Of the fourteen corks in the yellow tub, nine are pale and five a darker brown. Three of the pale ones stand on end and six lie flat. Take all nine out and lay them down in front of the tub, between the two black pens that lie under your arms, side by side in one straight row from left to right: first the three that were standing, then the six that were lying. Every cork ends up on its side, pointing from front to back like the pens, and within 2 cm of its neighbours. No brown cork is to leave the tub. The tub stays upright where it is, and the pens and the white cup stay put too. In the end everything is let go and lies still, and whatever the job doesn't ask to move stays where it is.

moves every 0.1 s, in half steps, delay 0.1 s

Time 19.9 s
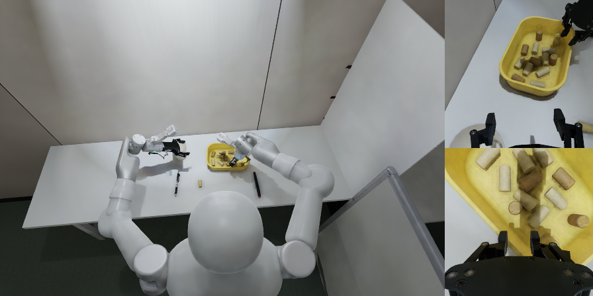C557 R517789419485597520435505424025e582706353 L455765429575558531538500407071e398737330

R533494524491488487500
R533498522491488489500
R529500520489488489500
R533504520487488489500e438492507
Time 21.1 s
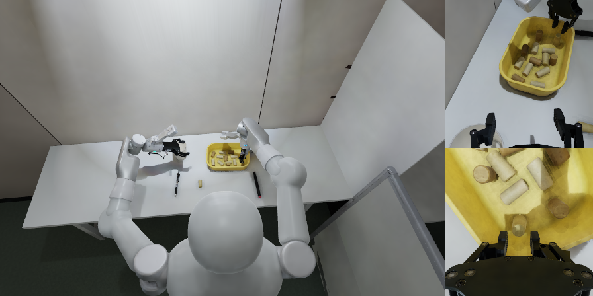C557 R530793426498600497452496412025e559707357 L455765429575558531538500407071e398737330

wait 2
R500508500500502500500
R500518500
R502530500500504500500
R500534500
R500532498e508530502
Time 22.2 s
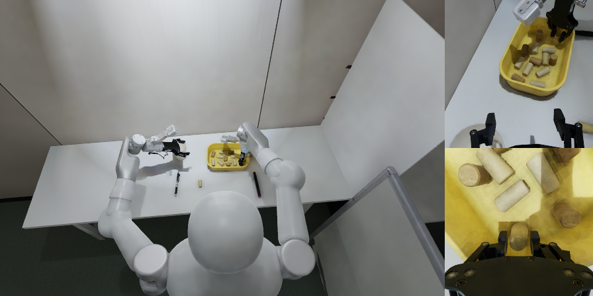C557 R530802426498600497450496413025e559714357 L455765429575558531538500407071e398737330

R500504500
R500502500500500500475
R500502500500500500475
R500500500500500500483
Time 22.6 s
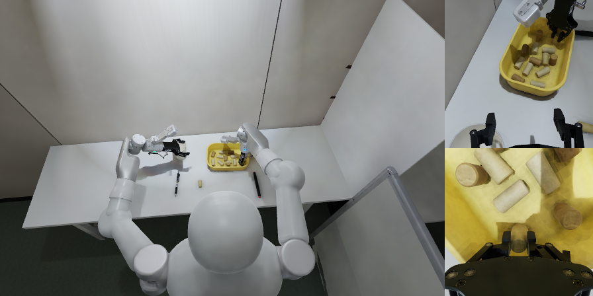C557 R530803426498600497450496413017e560714357 L455765429575558531538500407071e398737330

R500500500500500500483
R500500500500500500483
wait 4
R496476498504502500506
R492452496508504502500
R484440495516508507500
R478446491520510509500
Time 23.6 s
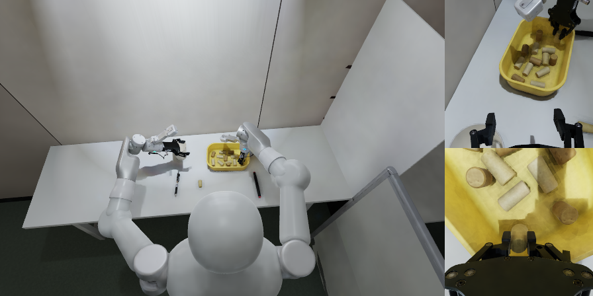C557 R529798426497600502448500415018e565710357 L455765429575558531538500407071e398737330

R473458483518510509500
R473468485518510509500
R473478483517508511500
R477484483515508511500e543500488
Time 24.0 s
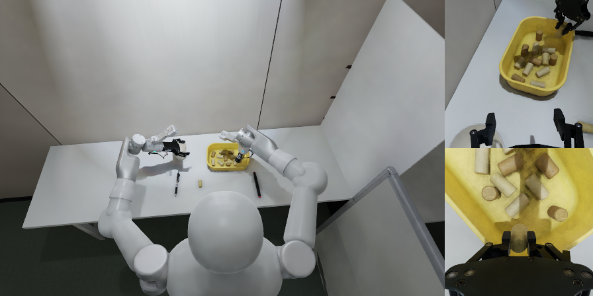C557 R524790424493598517441509420018e578708354 L455765429575558531538500407071e398737330

R479486485514508509500e531490490
R484482491516508505500
R479484487516510509500
R473488483517510511500
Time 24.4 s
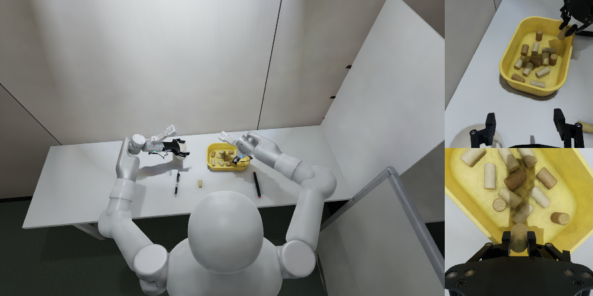C557 R520786422488595528435514426018e586708352 L455765429575558531538500407071e398737330

R469488478521514513500e525486487
R463488476523516515500e519482489
R455486472531522516500
R440490463535528522500
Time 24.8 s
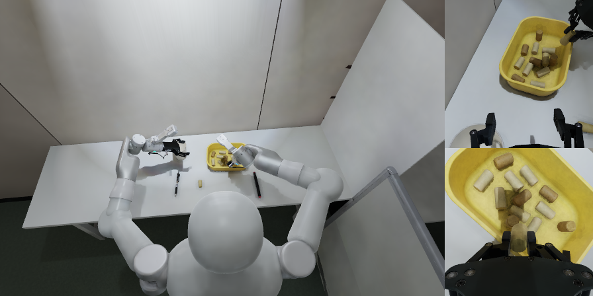C557 R513783419483587547424519438018e590709350 L455765429575558531538500407071e398737330

R425504446531528526500
R417510443529530528500
R407528439525532527500
R399542436519532527500
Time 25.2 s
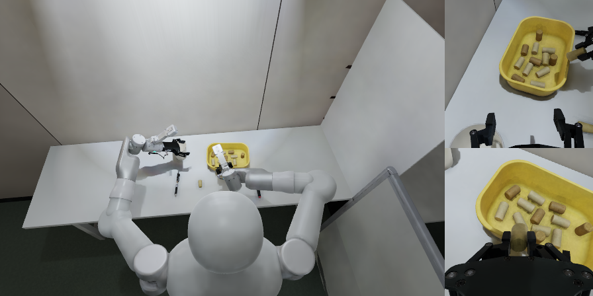C557 R498782411483569571408516463018e585717352 L455765429575558531538500407071e398737330

R413556441509528523500
R432562454503524516500
R454570469499520510500
R461576476500514506500
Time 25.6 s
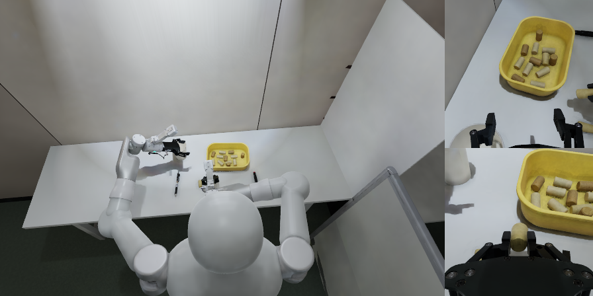C557 R482793401488561578401503484018e567730356 L455765429575558531538500407071e398737330

R483564489500510502500
R494550492
R502532492
R503524482e488494501
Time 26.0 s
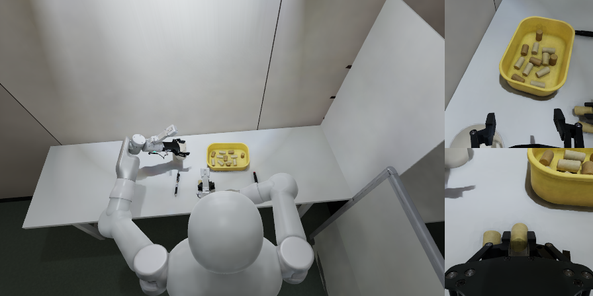C557 R479804398492561579401500489018e557734355 L455765429575558531538500407071e398737330

R503524480e486488501
R503528480
R503522486496498498514
R503518490496498500507
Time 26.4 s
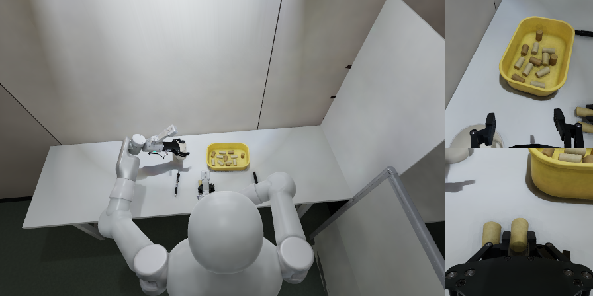C557 R479806396492560579401500490019e555733355 L455765429575558531538500407071e398737330

R502506498
Re494490502
Re492490502
hold
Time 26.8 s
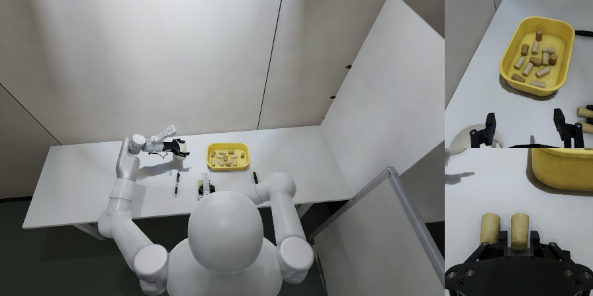C557 R479808395491561579401500489025e555733355 L455765429575558531538500407071e398737330

hold
hold
R504478502
R506456506498502500500
R526432533496506500523
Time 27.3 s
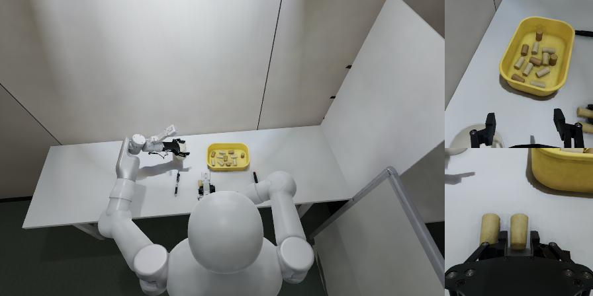C557 R479806395491562578401500489025e556730356 L455765429575558531538500407071e398737330

R543420554494506502523
R564424580494510504516e566428506
R571436588492510504500e566436500
R581452599490510501500
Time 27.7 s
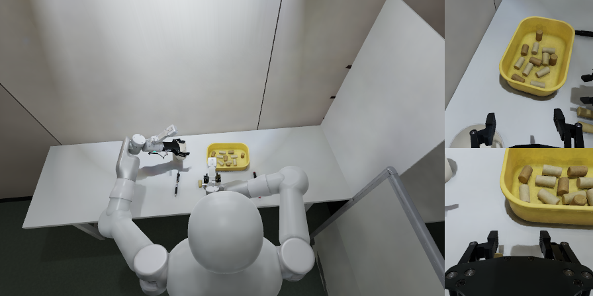C557 R489793406494567574400499493047e566720357 L455765429575558531538500407071e398737330

R585468601488514501500
R587484601490514501500
R587494601490512503500
R583516593488514503500e528532492
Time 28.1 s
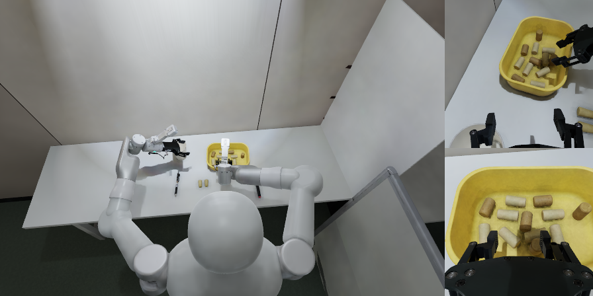C557 R505789425499573568400498500047e577716355 L455765429575558531538500407071e398737330

R575528586490514501500e514548495
R547546551492508502500
R528544530496506502500
R509528511
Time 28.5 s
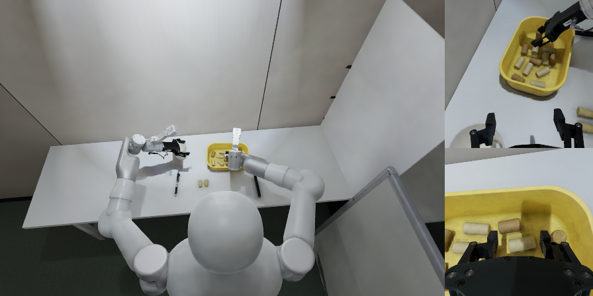C557 R518794440503577564400498507047e580722354 L455765429575558531538500407071e398737330

R504510502e500516498
R498500502e502512498
hold
hold
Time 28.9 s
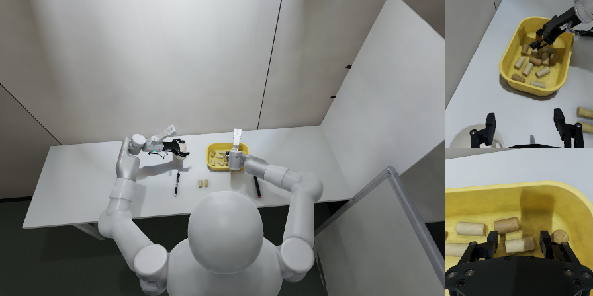C557 R518797440503578563400498507047e579725354 L455765429575558531538500407071e398737330

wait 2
R500508502502500500500
R500518500
R500532498502498500500
R498536498e500532494
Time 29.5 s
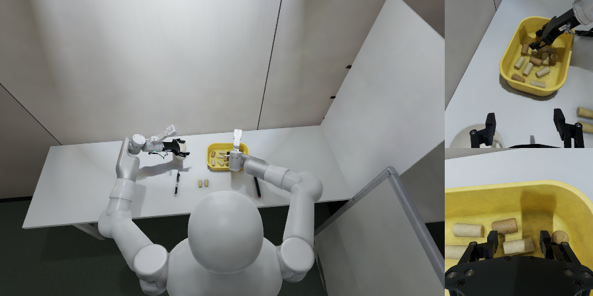C557 R519799441503577564400497508047e579726354 L455765429575558531538500407071e398737330

R500534498e498534494
R498532496
R498522498
R496514498
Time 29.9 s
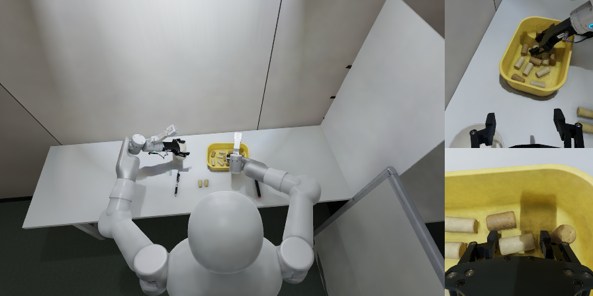C557 R519805441502576565400497507047e579731353 L455765429575558531538500407071e398737330

R498510498
R498508498
R498504500500500500460
R498502500500500500460
